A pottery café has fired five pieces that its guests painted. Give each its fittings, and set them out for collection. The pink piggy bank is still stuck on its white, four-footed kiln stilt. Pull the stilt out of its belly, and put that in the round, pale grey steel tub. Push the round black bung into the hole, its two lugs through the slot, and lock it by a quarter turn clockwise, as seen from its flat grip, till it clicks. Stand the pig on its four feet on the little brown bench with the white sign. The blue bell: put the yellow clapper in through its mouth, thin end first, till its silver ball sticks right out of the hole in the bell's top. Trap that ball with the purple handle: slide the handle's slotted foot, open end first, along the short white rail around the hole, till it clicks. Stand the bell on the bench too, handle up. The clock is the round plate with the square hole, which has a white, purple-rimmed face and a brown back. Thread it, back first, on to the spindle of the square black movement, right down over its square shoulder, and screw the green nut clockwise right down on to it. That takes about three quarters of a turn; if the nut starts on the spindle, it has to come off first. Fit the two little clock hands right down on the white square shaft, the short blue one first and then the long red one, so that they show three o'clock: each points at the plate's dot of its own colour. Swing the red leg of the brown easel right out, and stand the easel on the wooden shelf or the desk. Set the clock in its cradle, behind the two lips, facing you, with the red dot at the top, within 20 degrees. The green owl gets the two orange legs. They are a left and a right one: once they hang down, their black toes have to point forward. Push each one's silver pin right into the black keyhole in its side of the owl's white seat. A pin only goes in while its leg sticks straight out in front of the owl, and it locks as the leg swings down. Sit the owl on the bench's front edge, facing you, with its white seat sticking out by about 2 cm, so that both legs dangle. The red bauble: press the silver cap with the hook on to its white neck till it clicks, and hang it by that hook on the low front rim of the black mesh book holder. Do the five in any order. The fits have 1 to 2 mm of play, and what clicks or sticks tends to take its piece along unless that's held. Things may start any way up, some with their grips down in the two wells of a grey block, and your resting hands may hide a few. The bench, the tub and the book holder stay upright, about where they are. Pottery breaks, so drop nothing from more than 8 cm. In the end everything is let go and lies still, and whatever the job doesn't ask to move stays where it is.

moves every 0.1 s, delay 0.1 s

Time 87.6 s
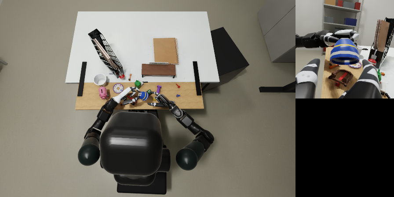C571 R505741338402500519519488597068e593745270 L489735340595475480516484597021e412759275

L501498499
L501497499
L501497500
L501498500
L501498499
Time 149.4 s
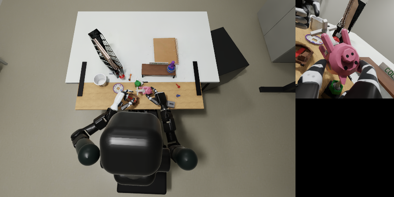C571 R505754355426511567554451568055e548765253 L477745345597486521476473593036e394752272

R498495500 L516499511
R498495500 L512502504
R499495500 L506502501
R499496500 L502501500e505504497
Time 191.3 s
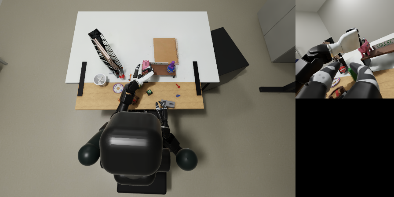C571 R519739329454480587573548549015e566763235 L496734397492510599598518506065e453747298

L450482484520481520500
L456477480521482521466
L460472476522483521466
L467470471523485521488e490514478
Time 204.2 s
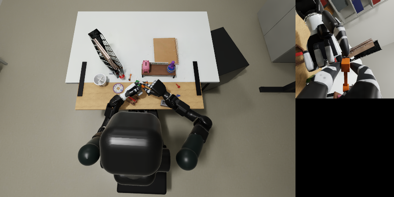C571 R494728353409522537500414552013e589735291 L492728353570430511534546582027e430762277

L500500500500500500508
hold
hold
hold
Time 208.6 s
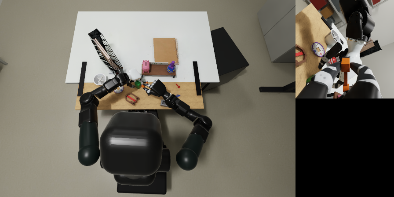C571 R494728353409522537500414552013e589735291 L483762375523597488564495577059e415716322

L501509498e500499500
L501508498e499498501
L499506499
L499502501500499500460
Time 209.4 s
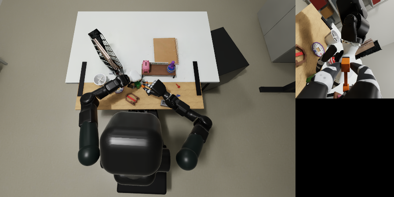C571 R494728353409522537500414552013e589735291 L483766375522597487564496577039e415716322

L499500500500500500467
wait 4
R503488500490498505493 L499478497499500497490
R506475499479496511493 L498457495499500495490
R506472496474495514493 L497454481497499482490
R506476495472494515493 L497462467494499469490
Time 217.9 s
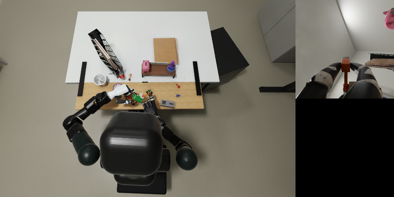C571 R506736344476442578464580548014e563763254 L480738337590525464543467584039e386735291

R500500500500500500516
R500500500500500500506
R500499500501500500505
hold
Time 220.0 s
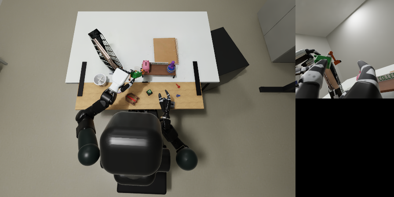C571 R527726342466450580576535555051e564764247 L482709364580542544503426567039e407740301

R496495500508516473500 L558507480478505476490
R496495500508517474500 L549513475475511479490e571519479
R495495501509517473500 L534514478478511485490e549512481
R495495501509517473500 L526513481482510489490
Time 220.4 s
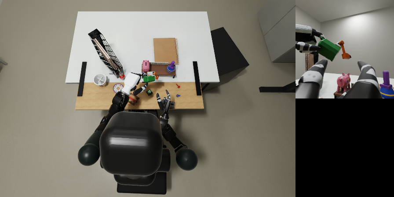C571 R525724342466455583593494535051e561764249 L502712357591531527491450586039e438752295

R493496501509516473500e485502500 L518511486487508493490
R490496500509516473500e481503497 L512508491491505495490e525504487
R487503500507516474500 L505504496495502497490e527503487
R485505499507516474500 L504501498498500498490
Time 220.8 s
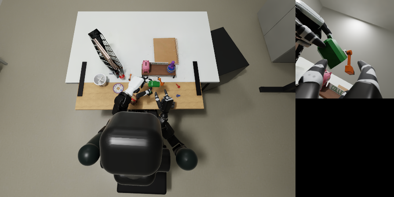C571 R521722342469459585585447506051e557765250 L508717351596527512498466594039e448754290

R485503499508516474500e482502498
R484501500509515475500e478502496
R482502504506512482500 Le516500494
R480501507504509486500 Le518500493
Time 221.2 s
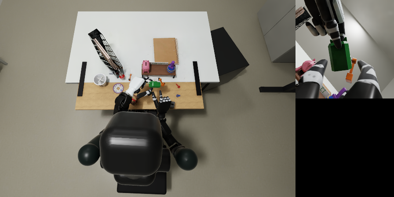C571 R515724342473460588559421483051e551765251 L508717351595527513497466594039e452755288

R486495510503504492500e479500506 L502498499
R491490513e476499506
R495494509
R495496502
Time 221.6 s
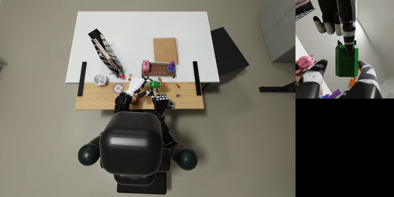C571 R513722346474461588551417478051e546765253 L509716351596526512497467594039e455755287

R497498500
R498499500
hold
hold
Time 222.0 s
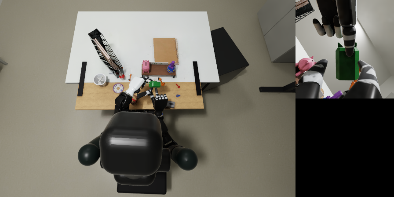C571 R512722346474460588552417479051e545765254 L508716351596526513496467594039e455755287

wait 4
R499494509
R499487518501500501500
R498487517e483497513
R497491512e481498506
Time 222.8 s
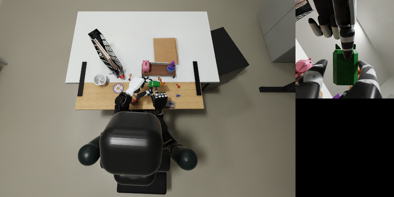C571 R512719350473459587552417478051e544765256 L508716351596526513496467594039e455755287

R496496504
R497499501499500501460
R500500501499501500460
R501501500500501500460
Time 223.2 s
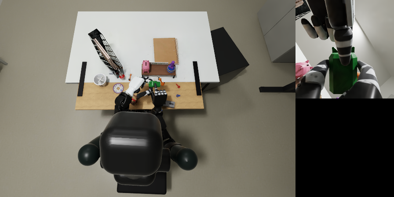C571 R510718352473459587553418478046e539764258 L508716351596526513496467594039e455755287

R500501500500500500460
R501501500500500500460
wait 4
L500500500500500500525
L500500500500500500525
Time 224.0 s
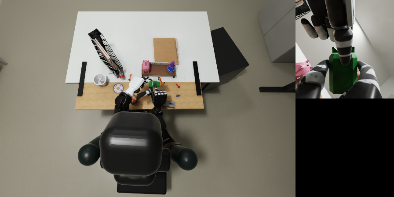C571 R510718352473459587553418478046e539764258 L508716351596526513496467594039e455755287

L500500500500500500519
L500500500500500500505
R500498499
R500498499
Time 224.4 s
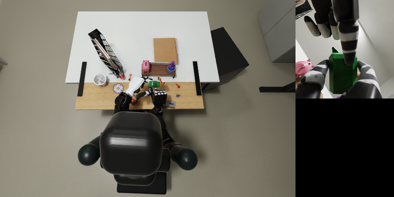C571 R510719352473460588552417479046e539764258 L508716351596526513496467594051e455755287

hold
hold
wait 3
L483487499501499500500
L467473499503497501500
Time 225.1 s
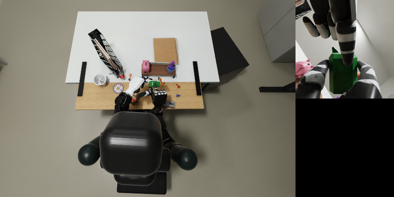C571 R510718352473460588552418478046e539764258 L508716351596526512497467594051e455755287

L463481499513489509500
L469497498521482517500
R516501500e504501494 L476523502516490526480e479511487
R533501500e515502492 L478541509508499533480e465506499
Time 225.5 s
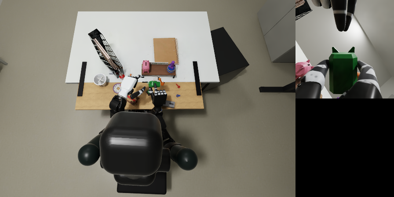C571 R511718352473459587553418478046e540764258 L495711351587536533489448585050e449755289

R534502498 L473550523499502536492
R529504499 L472553529492503536500
R521503499 L475549533490503536500
R516502500 L477545535489502536500
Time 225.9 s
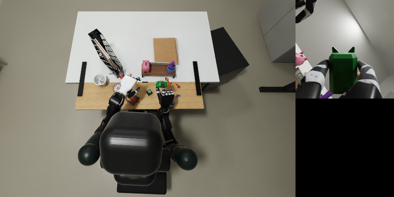C571 R523718352474459587553418477046e545765256 L487731359563572529517451586037e436753294

R508501500 L480543537488499536500e482466540
R503501500 L482541538489496536500e493463540
L485538537491494535500
L489537535492492533500
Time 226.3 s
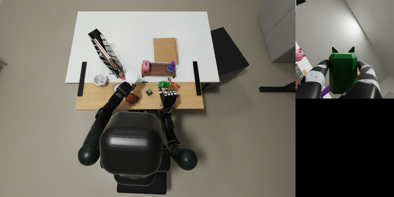C571 R526718352474459588552418477046e548765255 L479753374513598515532482593037e434741308

L496531529494492527500
L502525524495492521500
L503516518497494515500
L502510513498495511500
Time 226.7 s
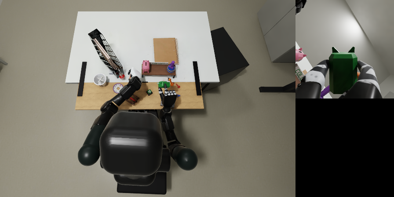C571 R526718352474459587553418478046e548765255 L477765384480598507525498597037e443733315

L502503508500497505500
L502499504
L501498502
L499499502
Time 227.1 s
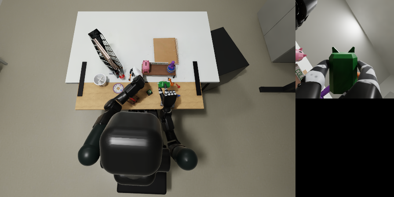C571 R526718352474459588553418478046e548765255 L478766385476597506522500597037e448730316

L499499502
hold
hold
hold
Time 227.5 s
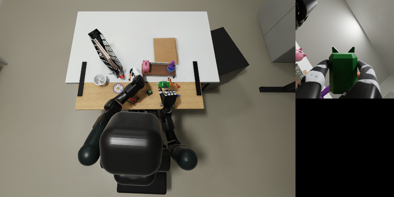C571 R526718352474459588553418478046e548765255 L478766386475597506522499597037e447730316

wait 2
L487501499
L477503499
L475504499
L476510498
L482511499
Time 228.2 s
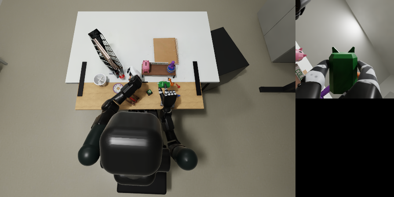C571 R526718352474459588553418478046e548765255 L472766386475596508523498597037e443731316

L485511499
L488508499
L493508498
L497509498
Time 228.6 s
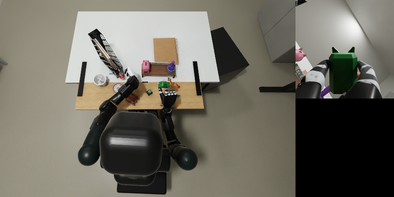C571 R526718352474459588553418478046e548765255 L467769387475596508522498597037e439733315

L499510498
L499510498
L498508498
L498507499
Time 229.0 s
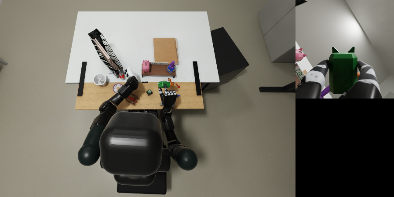C571 R526718352474459588553418478046e548765255 L467772387475597507523498597037e439734314

L499507499
L499505498
L500503498
L500502499
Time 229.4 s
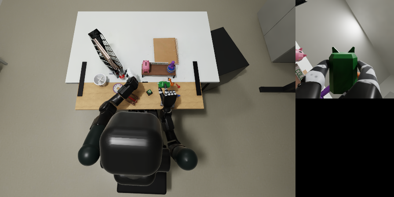C571 R526718352474459588553418478046e548765255 L467773387475597507522498597037e439734314

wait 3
L500502497499500501500
L499503496498500501500
L499503497498500501466
L500501498499500500466
L500501499499500500495
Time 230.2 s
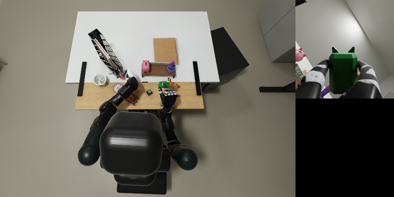C571 R526718352474459588553418478046e548765255 L466773386475597507522499598011e439735314

hold
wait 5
R497505499493492504490
R493510498486484509490
R494513497481481508490
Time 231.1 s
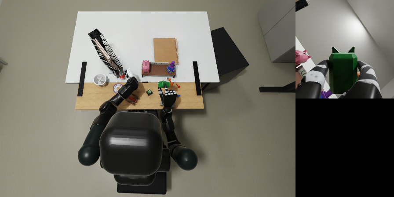C571 R525720352467466588561421492046e550765254 L466773386474596506522500598011e439734314

R495514497478479507490
R496511497478478505490
R496509497478478504490
R498509498478478502490
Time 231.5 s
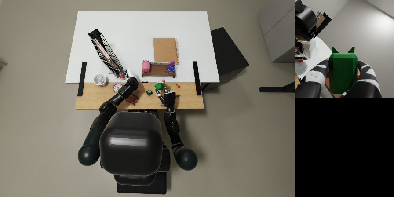C571 R521727351441490580565435539046e558764252 L466773386474596506522500598010e439734314

R498508499478478501490
R499507501478478501490
R499507503477479501490
R500506504477479500490e523486533 L498479499
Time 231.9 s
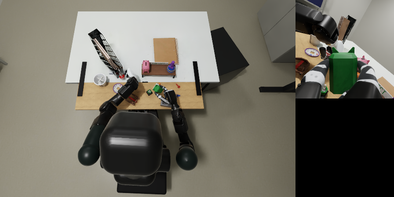C571 R518733350417509556548461578045e570761258 L466773386474596506522500598010e438734314

R500504505478479500490e520483536 L496457499500501499496
R497504505477480502490 L495447487500510492496
R496506505476479502490 L493444473500517487496
R498505507475480502490 L495451462499520485496e418465508
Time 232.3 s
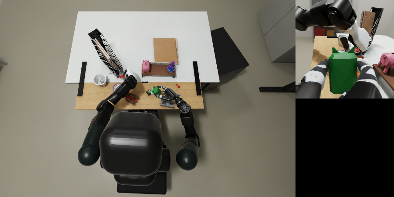C571 R516736348404518520520495598045e578754270 L471760375490600499537505593010e429730316

R499505509475482503490 L486456462500521489496
R498504508475483504490 L502460461499522485496
R497505508473483505490 L515467457498522484496
R498504508474485506490 L524475456496521484496e474485497
